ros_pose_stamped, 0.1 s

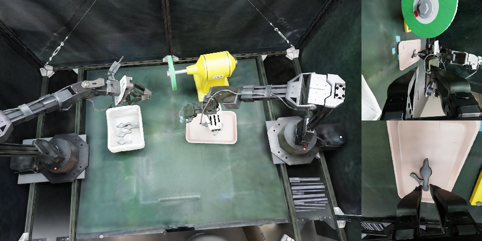R 93 -157 60, -13 -10 -99, 99 1 -13, 14. L 176 98 201, 7 -88 -47, 8 -46 88, 22. Camera -221 -6 1044, 32 -1 -95, -7 -100 -1
right_pose: {position: {x: 0.0932, y: -0.1567, z: 0.0603}, orientation: {x: -0.699, y: -0.711, z: 0.080, w: 0.011}}
right_gripper: {position: 0.0144}
left_pose: {position: {x: 0.1758, y: 0.0982, z: 0.2012}, orientation: {x: 0.855, y: 0.050, z: 0.009, w: 0.516}}
left_gripper: {position: 0.0224}

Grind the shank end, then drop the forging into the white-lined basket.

right_pose: {position: {x: 0.1156, y: -0.1282, z: 0.0954}, orientation: {x: -0.689, y: -0.722, z: 0.050, w: 0.028}}
right_gripper: {position: 0.0000}
left_pose: {position: {x: 0.1837, y: 0.0841, z: 0.2060}, orientation: {x: 0.840, y: 0.050, z: 0.010, w: 0.540}}
left_gripper: {position: 0.0231}
